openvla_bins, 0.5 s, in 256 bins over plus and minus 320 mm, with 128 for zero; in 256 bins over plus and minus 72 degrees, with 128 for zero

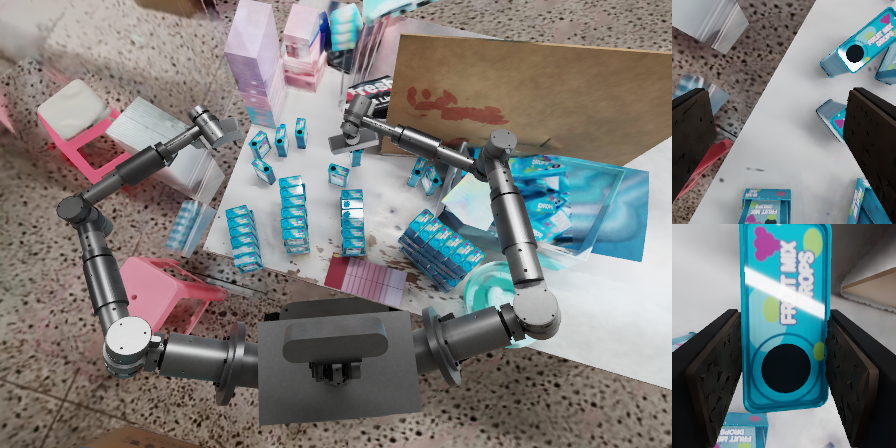R 69 -264 1302, 11 -4 99, 97 -22 -12, 34. L -367 -265 1244, -8 4 100, 96 -25 8, 61. Camera 1340, 0 -30 -96

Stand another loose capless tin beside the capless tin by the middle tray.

114 117 122 136 123 105 77 128 128 128 128 128 128 197
